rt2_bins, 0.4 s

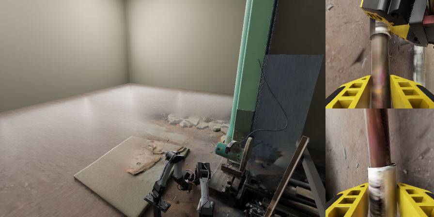R 455 113 41, 17 48 -86, 14 -88 -46, 35. L 351 94 57, 60 -19 -78, 24 -88 40, 26. Camera -830 -450 1262, 77 55 -31, 58 -81 0

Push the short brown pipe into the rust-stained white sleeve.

0 129 128 125 133 119 127 199 131 129 122 128 122 128 224
